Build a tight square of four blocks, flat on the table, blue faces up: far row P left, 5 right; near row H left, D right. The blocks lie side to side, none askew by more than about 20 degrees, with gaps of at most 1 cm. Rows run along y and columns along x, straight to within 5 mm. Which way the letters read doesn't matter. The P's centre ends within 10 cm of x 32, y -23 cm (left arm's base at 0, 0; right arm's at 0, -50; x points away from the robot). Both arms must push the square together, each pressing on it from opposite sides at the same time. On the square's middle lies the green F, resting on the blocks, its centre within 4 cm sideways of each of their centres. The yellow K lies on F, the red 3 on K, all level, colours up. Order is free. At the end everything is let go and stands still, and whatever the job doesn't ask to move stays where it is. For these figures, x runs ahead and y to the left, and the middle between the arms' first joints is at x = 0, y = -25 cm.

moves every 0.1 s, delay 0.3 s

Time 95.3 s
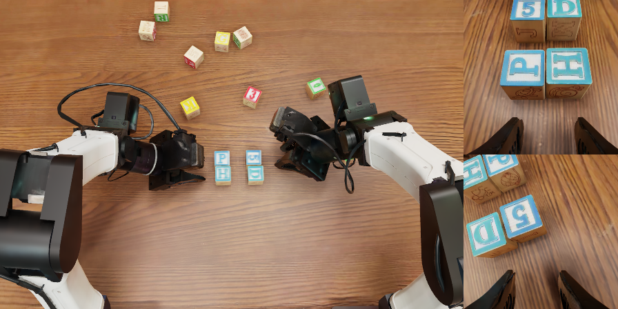C572 R523717317433574507527516595032 L483718313580560509507505400032

R493509491512479514500
R489507492508485511500
R489505495506491508500
R489503497503495505500
R490505494500497503500
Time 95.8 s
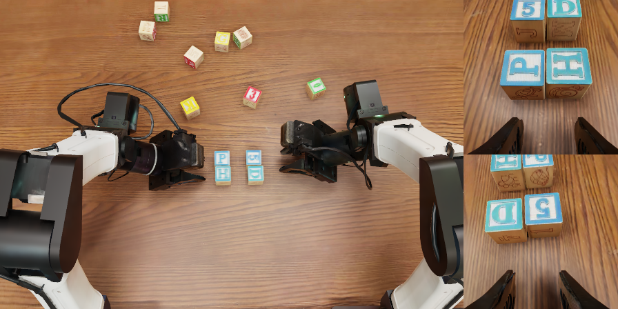C572 R524720316422562498500503600032 L483718313580560509507505400032

R490508491498497502500
R490509491497498502500
R492509490496499502500
R495508490495499502500
R497506491495500502500
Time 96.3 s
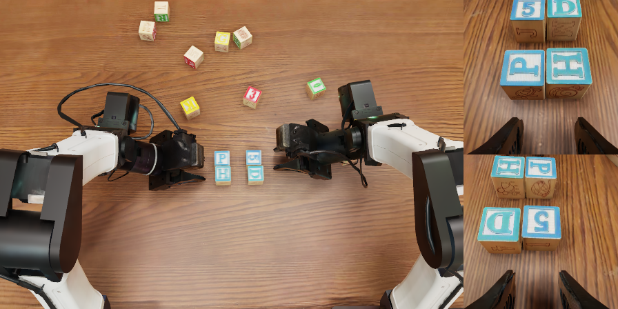C572 R521721318420559499495495600032 L483718313580560509507505400032

R498505492496500502500
R498504492496500502500
R498504491496499501500
R498504493497499501500
R498502495
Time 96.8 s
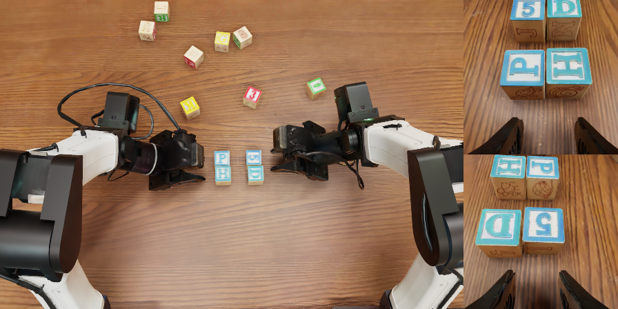C572 R520722317419559498495496600032 L483718313580560509507505400032

R499501497
hold
hold
hold
hold
